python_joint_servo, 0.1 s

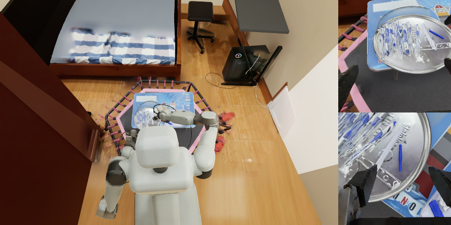R joints 3 68 -71 77 101 -29 32, 565 36 89, 39 23 -89, 52 -86 0, 69. L joints 91 -70 -24 -115 -16 25 -5, 424 211 143, 81 -10 -57, -13 -99 -1, 100. Camera -175 -33 1535, 47 -3 -88, -6 -100 0
right.servo_j([0.056, 1.193, -1.237, 1.336, 1.764, -0.510, 0.561])
right.gripper.move(0.069)
left.servo_j([1.591, -1.226, -0.412, -2.011, -0.285, 0.441, -0.094])
left.gripper.move(0.100)

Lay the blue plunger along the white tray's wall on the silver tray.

finish()
